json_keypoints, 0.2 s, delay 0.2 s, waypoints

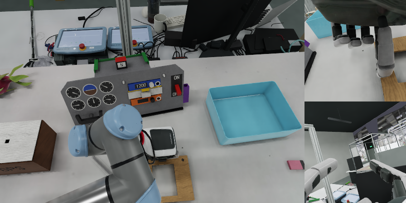R 729 -806 451, 70 59 40, 71 -65 -27, 56, tips -4 65 239, -3 144 228, -24 81 150, -42 83 144, -64 89 139. L 436 -101 35, 0 -1 -100, 2 -100 1, 27, tips 6 91 230, 2 140 223, 18 91 151, 38 92 152, 53 88 140. Camera 216 -44 794, 53 -4 -85, -6 -100 1
{"right": {"points": [644.9, -877.4, 402.5, 701.6, -781.7, 461.5, 755.7, -831.1, 440.5], "thumb": [-4.1, 65.0, 239.4], "index": [-3.4, 143.9, 228.2], "middle": [-23.6, 80.8, 149.6], "ring": [-42.3, 83.3, 144.2], "little": [-64.2, 88.5, 139.1]}, "left": {"points": [435.8, -100.7, 155.3, 436.3, -125.0, 35.5, 435.4, -77.9, 35.2], "thumb": [6.1, 91.5, 229.9], "index": [1.9, 140.2, 222.9], "middle": [18.5, 91.2, 151.3], "ring": [37.6, 91.9, 151.8], "little": [52.7, 88.3, 140.5]}}

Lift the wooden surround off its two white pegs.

{"right": {"points": [645.0, -877.4, 402.5, 700.3, -780.4, 462.0, 757.0, -832.3, 440.1]}, "left": {"points": [436.6, -101.5, 147.3, 436.1, -111.4, 27.3, 435.6, -91.4, 27.3], "thumb": [6.0, 90.9, 230.1]}}
